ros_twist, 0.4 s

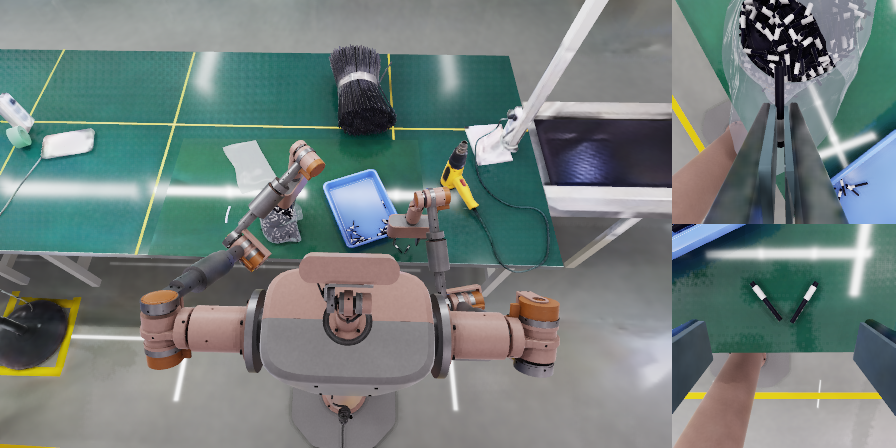R 425 -205 81, 2 0 -100, -1 -100 0, 72. L 497 194 205, -3 18 -98, 90 -43 -10, 3. Camera -189 6 1354, 47 3 -88, 3 -100 -1

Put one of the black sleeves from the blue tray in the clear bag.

right_twist: {linear: {x: 0.001, y: 0.002, z: -0.021}, angular: {x: 0.01, y: 0.00, z: 0.00}}
right_gripper: {position: 0.071}
left_twist: {linear: {x: 0.011, y: 0.019, z: -0.006}, angular: {x: 0.02, y: -0.01, z: 0.14}}
left_gripper: {position: 0.000}
